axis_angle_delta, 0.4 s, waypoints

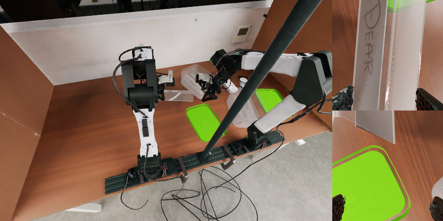R 285 -103 139, 16 43 -89, 92 -38 -2, 82. L 339 112 139, -16 -41 -90, -96 27 5, 57. Camera -168 234 667, 59 -16 -79, -26 -96 0

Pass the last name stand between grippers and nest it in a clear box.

right position: -1.1 0.6 0.2; rotation: 0.68 -0.24 0.70 3.0; gripper: 8.2
left position: 0.3 -1.8 1.4; rotation: -0.57 -0.37 -0.73 4.5; gripper: 5.4
